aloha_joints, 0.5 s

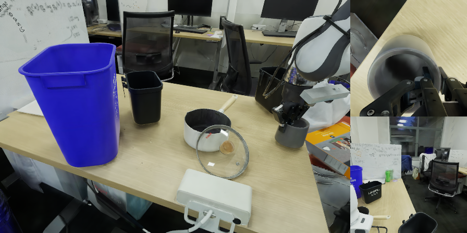R joints -18 17 0 -140 -1 155 3, 452 -153 71, -3 0 -100, 38 93 -1, 16. Camera 259 506 465, 64 -55 -53, -64 -77 2
[-0.317, 0.294, -0.005, -2.444, -0.011, 2.702, 0.058, 0.18]

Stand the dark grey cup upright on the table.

[-0.322, 0.334, 0.003, -2.430, 0.000, 2.756, 0.050, 0.00]
